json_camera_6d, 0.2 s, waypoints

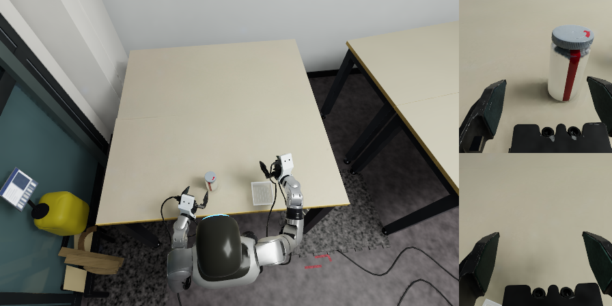R 176 31 1085, -41 -63 66, 91 -26 32, 82. L -138 164 1075, 29 -75 59, 96 22 -19, 82. Camera 1099, -2 -50 -86
{"right": {"position": [0.176, 0.031, 1.085], "rotation": [0.032, -0.736, -0.677, 0.910, -0.259, 0.324], "gripper": 0.082}, "left": {"position": [-0.138, 0.164, 1.075], "rotation": [-0.013, -0.620, -0.784, 0.957, 0.219, -0.190], "gripper": 0.082}}

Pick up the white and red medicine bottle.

{"right": {"position": [0.167, 0.033, 1.079], "rotation": [0.041, -0.742, -0.669, 0.902, -0.260, 0.345], "gripper": 0.082}, "left": {"position": [-0.122, 0.167, 1.082], "rotation": [-0.013, -0.631, -0.776, 0.955, 0.222, -0.197], "gripper": 0.082}}
